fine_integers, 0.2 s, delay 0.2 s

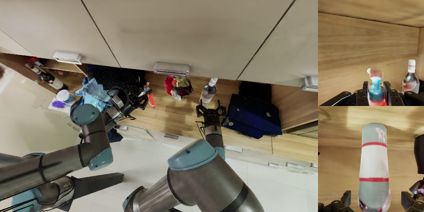R 665 -442 162, 97 13 -21, -14 99 0, 87. L 602 -122 302, 83 -55 -11, -55 -83 0, 30. Camera 306 -318 876, 35 19 -92, 22 -97 -12
66455,-44243,16241,-1200,17790,989,8707,60205,-12242,30175,20063,-6044,17878,2988

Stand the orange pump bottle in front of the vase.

66456,-44247,16239,-1197,17793,987,8759,58332,-26286,21040,18782,-7630,16778,846
